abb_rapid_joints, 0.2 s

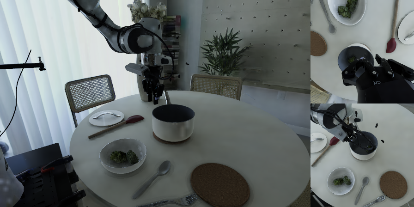R joints 0 17 7 -114 -3 133 6, 601 69 178, 1 0 -100, -3 100 0, 41. Camera 173 -576 487, 52 76 -39, 82 -57 -1
MoveAbsJ [-0.1,17.1,6.9,-114.5,-3.0,132.6,5.9], vmax, fine, tool0;
g_MoveTo 40.5;

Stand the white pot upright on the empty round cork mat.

MoveAbsJ [0.5,28.0,9.0,-101.1,-5.2,129.3,-5.1], vmax, fine, tool0;
g_MoveTo 40.3;
